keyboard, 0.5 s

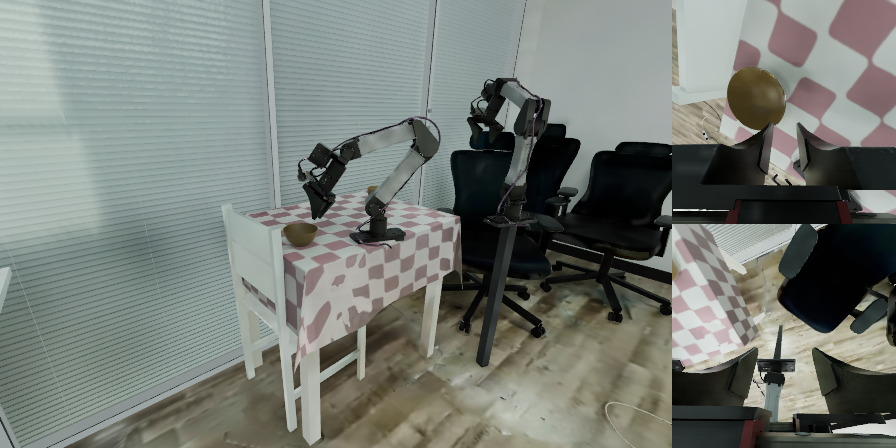R 692 125 1545, -15 88 44, 94 -1 33, 87. L -67 344 1070, -55 83 4, 41 23 88, 37. Camera 434, 0 33 94, 100 -1 0

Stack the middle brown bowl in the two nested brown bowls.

L> a15 f23 w1 x1
